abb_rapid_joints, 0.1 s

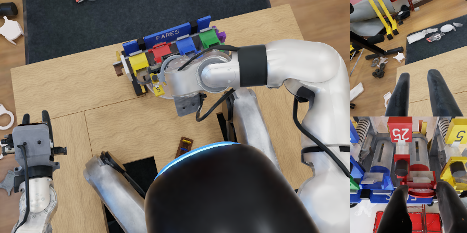R joints -99 -46 79 -3 -39 -9 68, 349 -45 395, 54 -2 -84, 4 100 0, 29. L joints 8 87 5 -21 -57 1 16, 329 244 425, 96 -10 -26, -20 -90 -39, 20. Camera 118 34 942, 21 -9 -97, -38 -92 0
T_ROB_R: MoveAbsJ [-99.5,-45.8,78.8,-3.0,-38.7,-8.8,68.2], vmax, fine, tool0;
T_ROB_R: g_MoveTo 28.9;
T_ROB_L: MoveAbsJ [7.5,87.0,4.6,-20.9,-56.7,1.1,16.2], vmax, fine, tool0;
T_ROB_L: g_MoveTo 20.4;

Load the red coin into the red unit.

T_ROB_R: MoveAbsJ [-98.5,-46.6,78.4,-6.7,-38.6,-7.1,69.8], vmax, fine, tool0;
T_ROB_R: g_MoveTo 0.0;
T_ROB_L: g_MoveTo 21.0;
